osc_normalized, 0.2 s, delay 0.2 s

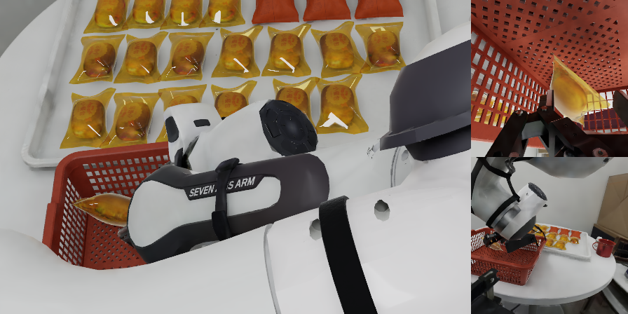R 434 129 49, 13 67 -73, -98 18 0, 67. Camera -97 -209 855, 61 21 -76, 19 -97 -12

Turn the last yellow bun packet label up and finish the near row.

[0.002, 0.007, -0.009, 0.001, -0.008, 0.006, 0.39]
